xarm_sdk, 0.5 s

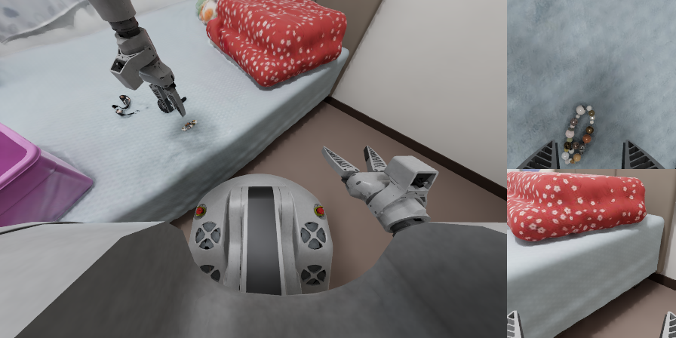R 287 -258 121, 94 0 -34, 0 -100 1, 119. L 502 334 90, 3 1 -100, 39 92 2, 54. Base. Head 0 62. Camera 35 25 482, 46 0 -89, 0 -100 0
right.set_servo_cartesian([287.1, -257.5, 120.6, 178.7, -70.0, 1.5])
right.set_gripper_position(843)
left.set_servo_cartesian([502.4, 334.4, 89.7, 178.8, 1.3, 156.8])
left.set_gripper_position(382)
base.move(0.0, 0.0, 0.0)
head.move(0.0, 62.4)

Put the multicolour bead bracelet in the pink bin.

right.set_servo_cartesian([287.1, -257.6, 120.5, 178.7, -70.0, 1.5])
left.set_servo_cartesian([521.2, 313.3, 76.6, 179.3, 0.9, 152.9])
left.set_gripper_position(387)
head.move(0.0, 62.2)
